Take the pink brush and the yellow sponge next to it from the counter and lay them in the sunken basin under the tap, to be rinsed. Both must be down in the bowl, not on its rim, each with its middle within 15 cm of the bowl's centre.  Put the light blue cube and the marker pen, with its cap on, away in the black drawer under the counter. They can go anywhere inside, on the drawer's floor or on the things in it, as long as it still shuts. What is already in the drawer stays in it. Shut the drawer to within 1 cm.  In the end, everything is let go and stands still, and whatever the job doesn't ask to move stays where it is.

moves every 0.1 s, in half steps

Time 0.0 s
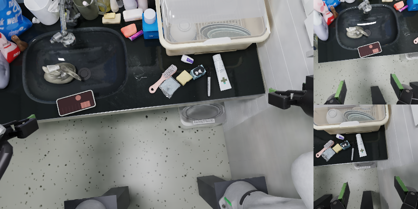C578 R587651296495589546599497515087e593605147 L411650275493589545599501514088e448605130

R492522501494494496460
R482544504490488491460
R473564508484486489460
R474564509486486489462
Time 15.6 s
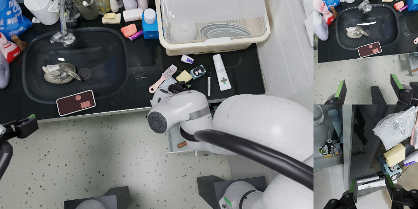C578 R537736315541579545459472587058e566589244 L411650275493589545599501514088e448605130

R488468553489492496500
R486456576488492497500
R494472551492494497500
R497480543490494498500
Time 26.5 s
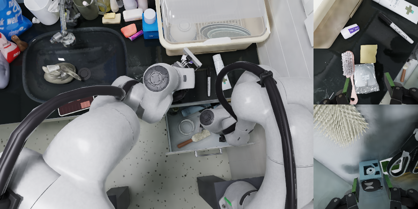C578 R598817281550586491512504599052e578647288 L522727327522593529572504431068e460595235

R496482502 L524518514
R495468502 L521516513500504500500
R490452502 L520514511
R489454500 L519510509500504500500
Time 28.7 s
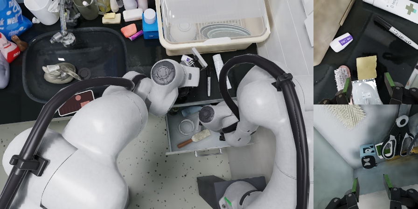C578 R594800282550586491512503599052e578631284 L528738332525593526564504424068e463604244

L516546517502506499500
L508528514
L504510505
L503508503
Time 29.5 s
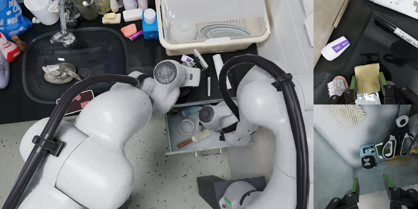C578 R594800282550586491512503599052e578631284 L530745334525593526563504423042e465611249

L500500500500500500460
L500500500500500500462
L499498498500500500466
L497494497500500500466
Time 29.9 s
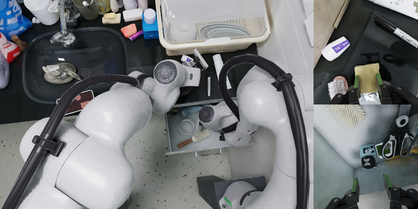C578 R594800282550586491512503599052e578631284 L530745334525593526563504423035e464610249

L492478492500500500466
L489464490
L486450484
L483446481
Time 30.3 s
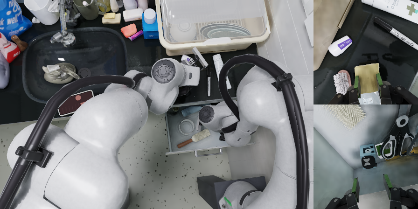C578 R594800282550586491512503599052e578631284 L529737332525593526563504423034e462606246

L489468485
L495490493
L502506499
hold
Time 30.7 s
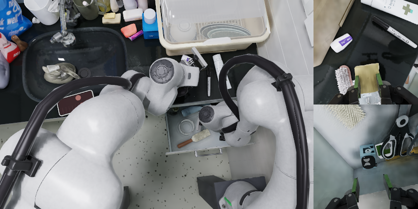C578 R594800282550586491512503599052e578631284 L527735331525593525563504423034e461603244

hold
hold
hold
R494482501498492501500 L473502508500496500490
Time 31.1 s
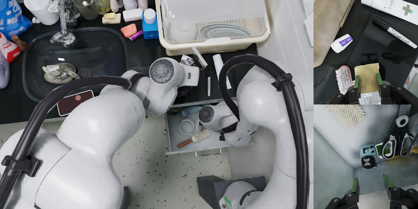C578 R594800282550586491511504599052e578630283 L527735331525593526564504423034e460603244

R488466503496486502500 L447506513500490500490
R485450505497482503482 L426508520502486499490
R488448503497482503482 L430506515502486499490
R489452500497484503486 L437504515499488498490
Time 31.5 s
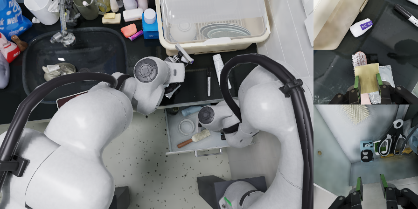C578 R591791283549587495498506600036e577622279 L513736335523593528571504430034e456602244

R486450502498484505495 L433502516500488500490
R485446505498482505500 L431502517500488500490
R486442504498480505500 L431502513502486499490
R494464501499488503500 L462500508499492498490
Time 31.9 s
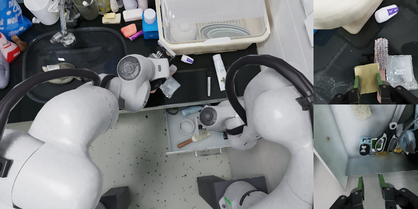C578 R588781284547588500485508599033e577612273 L499737339521593530577504436034e451601245

R492464501499490503500 L459498507500492500490
R488458503497484503500 L450498511499488498490
R485440506498482505500 L426498515500486500490
R493458499497490503500 L454500509500492500490
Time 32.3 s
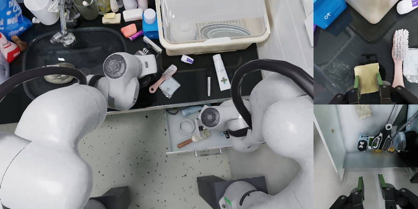C578 R586772286544590504475508596033e578603266 L487736341519593532582503443034e447600245

R494466501497490503500 L466498506500492500490
R489462505497484503500 L454496509500490500490
R486442508498480505500 L421496515500486500490
R493460499497490503500 L451496508500492500490
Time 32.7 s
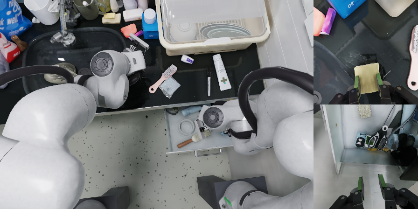C578 R583764287542591507464509593033e579596259 L476736344516593533586503450034e443599245

R493472503497490503500 L465500505500494500490
R488474512497484503500 L456500509502490499490
R486458517500480504500 L423502514502486499490
R495470504499488503500 L453502508500492500490
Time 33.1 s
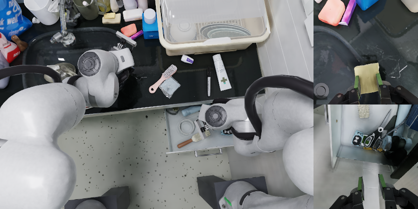C578 R581758290539592511454509588033e580592252 L465736346514593535590503456034e439599245

R495478502499490503500 L466508506500494500490
R488478512499484503500 L457516510500492500490
R485466520499482503500 L426524515500490500490
R494476507499490503500 L455516511
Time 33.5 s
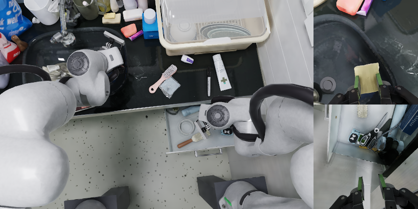C578 R579753293536592514444509583033e581588247 L454739347512593535592503461034e435601247

R495484504499492503500 L472518510500496500490
R491484510499486503500 L463528510500494500490
R488474518499484503500 L436542513500494500490
R495482509501492502500 L459528511
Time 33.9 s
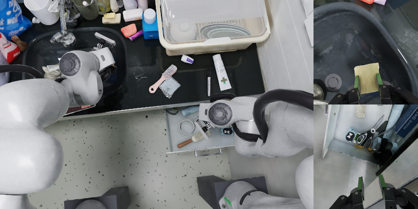C578 R577749296533593517437509577033e581586244 L445745349510593535594503465034e431605251

R496486506499490503500 L474526509502498499490
R490484511499484503500 L469536509
R489476520499484503500 L446556511
R494486511500492500500 L463536510
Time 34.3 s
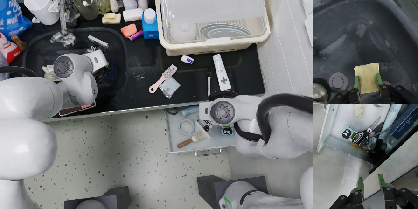C578 R574746299530593519430508571033e582585241 L437753350510593536594503466034e425611255

R491488510499490503500 L478530510
R488484518499482503500 L476538506
R490480522501482502500 L463552505
R488480523499482503500 L478550510
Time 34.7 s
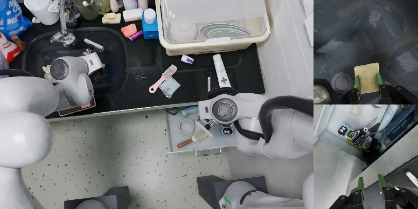C578 R572743302527594522422508562033e582584239 L431761351510593536594503466034e421618258

R482478528499476503500 L503538512
R483474536500474504500 L510546513
R484478533500474504500 L502560514
R481480532498474505500 L499552512
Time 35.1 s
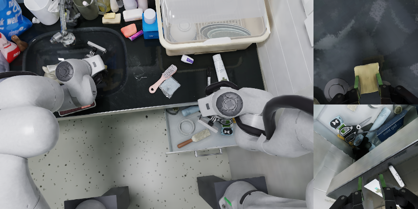C578 R568738310519595526411505545033e583584237 L432771353511593536594502466034e420626262

R483480536499474503500 L502534510
R482484534499476503500 L501514506
R485486531499478503500 L497510503
R486490528497480503500 L499508503500498500531
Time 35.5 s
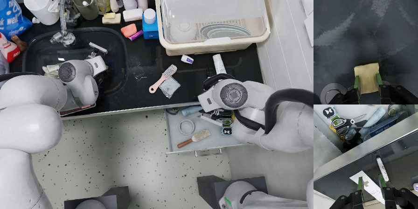C578 R564734317512595528404504529033e583584238 L432775354511593536594503466034e420630264

R487490525497482503500 L499506503500498500531
R487492521499484503500 L500500500500500500531
R489492520499486503500 L500498500500500500524
R491494519499486503500 L498484496500500500515
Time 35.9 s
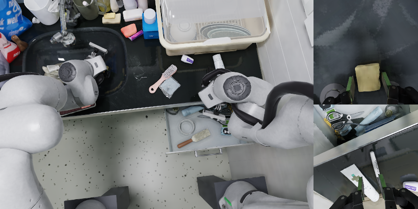C578 R561732321508596529402503517033e583584239 L432774354510593536594503466062e420629264

R491494519499486503500 L498468495500500500507
R491496515499488503500 L497454488
R492496512498490501500 L499458487
R496496511498492501500 L500466489
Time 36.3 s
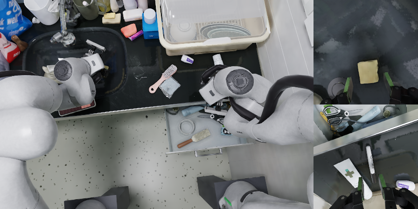C578 R559731325504596528400501509033e584585240 L432766353510593537594503466065e420622261

R499498507 L499482494
L499484494
L499484494
L499482494
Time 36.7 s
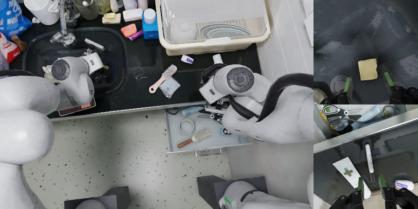C578 R559731325503596528400501508033e584585240 L431762352510592537594503466065e420619259

L499484494
L500486496
L500486496
L500486496
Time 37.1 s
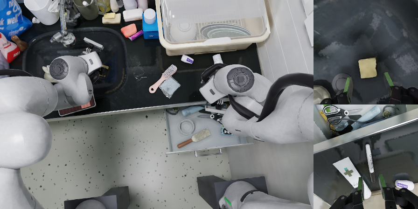C578 R559731325503596528400501508033e584585240 L431759352510592537594503466065e420617258

L500492496
L500498496
hold
hold
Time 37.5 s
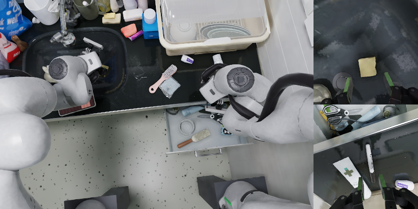C578 R559731325503596528400501508033e584585241 L431758351510593536594503466065e420616257

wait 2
R496516506500498500500
R494532511502494499500
R494552520503494501500
R498558525
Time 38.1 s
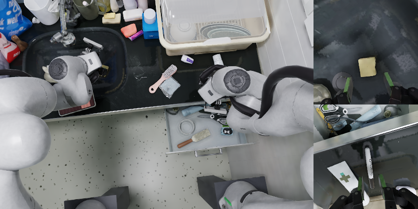C578 R559739327503596528400501505033e584589248 L431758351511593536594503466065e420616257

R498544521
R498528514
R499512507
R500510504
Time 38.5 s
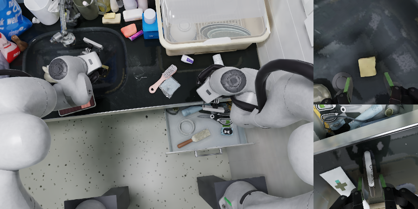C578 R559744329503596529400501505033e583593255 L431758351511593536594502466065e420616257

R501508506500498500466
R498508505500498500466
R500504504500500500470
R499502503500500500480
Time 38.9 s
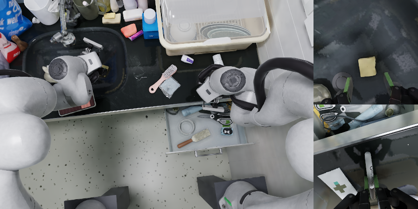C578 R559746330502596529400501504011e583594256 L431758351511593536594502466065e420616257

R498496501500500500488
R500494500500500500489
R499478494500500500489
R501464488
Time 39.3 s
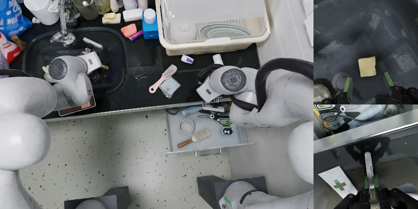C578 R558743330502596529400501504011e583592254 L431758351511593536594502466065e420616257

R501448482
R500442480
R499466487
R500490496
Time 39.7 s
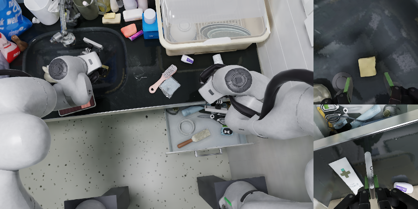C578 R558734327503596529400502504011e585587244 L431758351511593536594502466065e420616257

R498506501
hold
hold
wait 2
R504502489500508500490 L519480494501504497500
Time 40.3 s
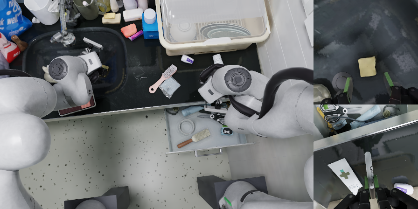C578 R558735327503596528400501505011e585587245 L432758351511593536594502466065e420615256

R509506476500518500490 L536460488502506495500
R511508465502524499490 L548448481504508494500
R511506465502526499490 L547452477502508495500
R510504469502522499490 L542464481502508495500
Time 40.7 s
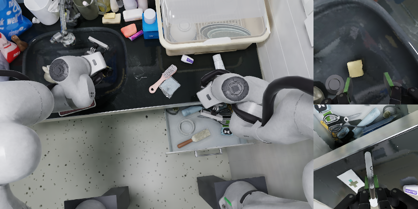C578 R560736320507596528402501522011e583586242 L442748348517591537592499461065e419609251

R512506468502522499490 L546466484502508495475
R514506463503526501490 L554468483501510493475
R511506467502524499490 L552472484502508495478
R512506464502528499490 L550476484500508496488
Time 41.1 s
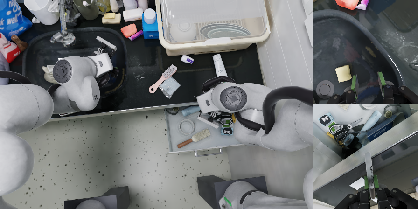C578 R563738313512595527408500540011e583585240 L452742345523590537589496455042e419605248

R516510456504534498490 L554480483500508496500
R518512446504536498490 L558486483500508496500
R519510448504536498490 L550492484500506496500
R516512452502536499490 L547498488500506496500
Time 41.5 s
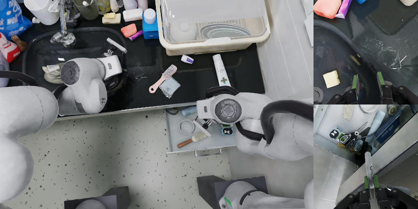C578 R567740303519595525422499563011e582583237 L464739341528589535586493450040e420603247

R516514452502536499490 L550496489500508496500
R517514453502536499490 L547496488500508496500
R517516453504536498490 L547496483500508496500
R516518452504536498490 L547494483500508496500
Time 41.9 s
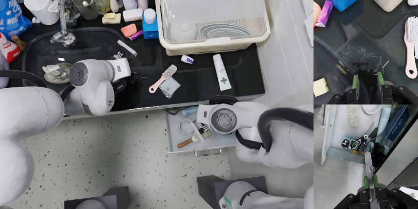C578 R570744292526595520443498582011e581583236 L474738338532589533583490445040e421603247

R515520454504536498490 L546494484500508496500
R514524457504536498490 L546492484501508493500
R514528457503536497490 L544492481499508494500
R513534459503536497490 L542490481499508494500
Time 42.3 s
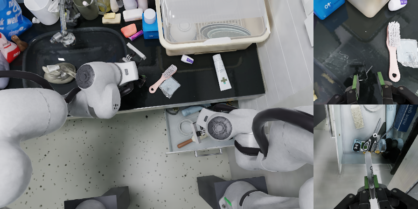C578 R574749283532594514467497594011e580584239 L484736334538587531579487440040e421603246

R514536461504536498490 L542490481499508494500
R511544467505536498490 L538490483499506494500
R512550468505536496490 L530492484500506496500
R506562480505532496490 L526492489500506496500
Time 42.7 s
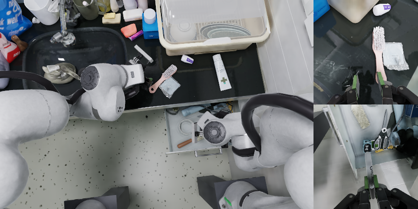C578 R576758275537593507494494600011e577590249 L491733331542586529575484436040e420603246

R504568489507528495490 L524494490
R504558498505522496490 L515498494501502497500
R503560501505522498490 L515498494501504497500
R504562505506526499490 L517496495
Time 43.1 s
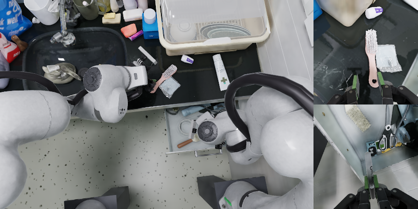C578 R577771274540592504513491599011e573600262 L495732329544585528574483434040e420602246

R506564504506522499490 L513496494498502496500
R504566509504524500490 L516496493498502496500
R506564513507528501490 L518496492500504496500
R506552508505520502490 L515498494
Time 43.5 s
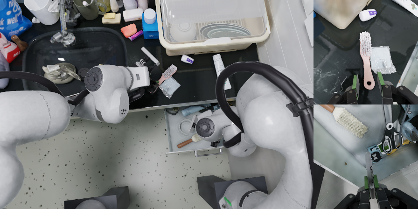C578 R578784275540592500531487594011e572613273 L498731327547585526572481433040e419603246

R506554508506522504490 L505500498
R507558512508530503490
R507548512503520503490
R507554510505522502490
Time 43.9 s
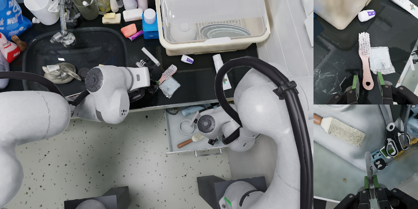C578 R580794276538593496548484587011e574624280 L498731327547584526572481433040e419603246

R507554516511532504490
R510568517511532504490
R514570516509530505490
R509552511505516502490
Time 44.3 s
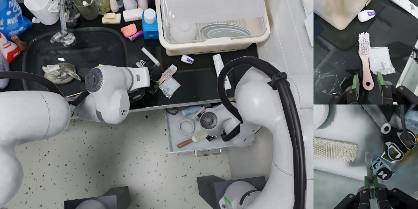C578 R582806279534594495566480573011e577636285 L498731327547584527572481433040e418603246

R504544505
R505552498
R510562502
R510552502
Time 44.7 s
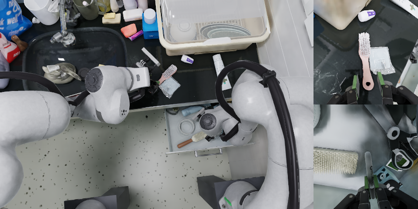C578 R583817279534594495566480572011e578645287 L498731327547584527572481433040e418603246

R507536501
R503516503
R501512502
R503508501500500500515
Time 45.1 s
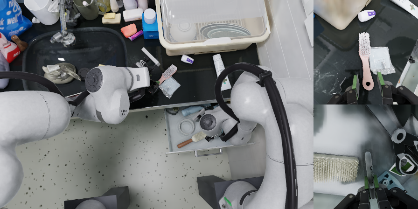C578 R584820279534594495566480572011e579650288 L498731327547584527572481433040e418603246

R503504501500500500515
R501500502500500500515
R500498500500500500506
R498482501
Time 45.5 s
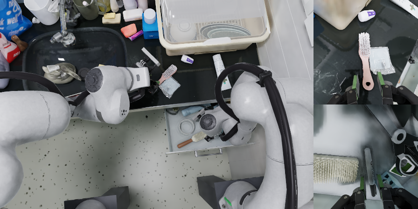C578 R584820279534594495566480572026e579649288 L498731327547584527572481433040e418603246

R496468502
R494454501
R494456501
R495462498
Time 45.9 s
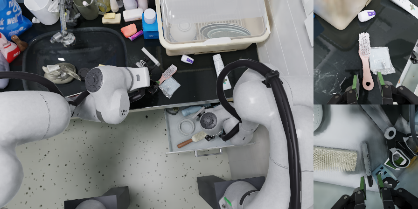C578 R582812280534594495566480572026e578642287 L498731327547584527572481433040e418603246

R499478498
R499482498
R499484498
R498480501
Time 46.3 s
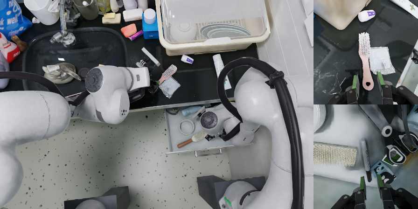C578 R582808280534594495566480572026e578637286 L498731327547584527572481433040e418603246

R497482499
R497486499
R497486499
R498484501
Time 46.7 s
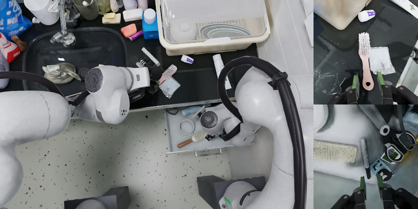C578 R581805280534594495566480572026e578634285 L498731327547584527572481433040e418603246

R500490500
hold
hold
hold
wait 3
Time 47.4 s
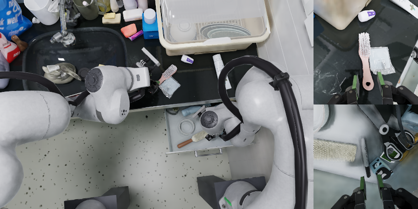C578 R581804280534594495566480572026e577633284 L499731327547584527572481433040e418603246

hold
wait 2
L507514506501500497500
L513530510505500496500
L522546516505500496500
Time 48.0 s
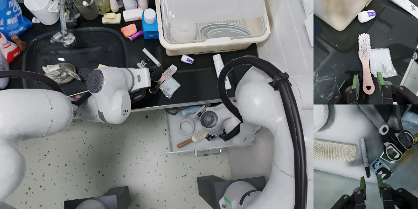C578 R581804280534594495566480572026e577633284 L500735328549583528571481433040e419607250

L527550517504500498500
L522534516
L515522513
L503512507
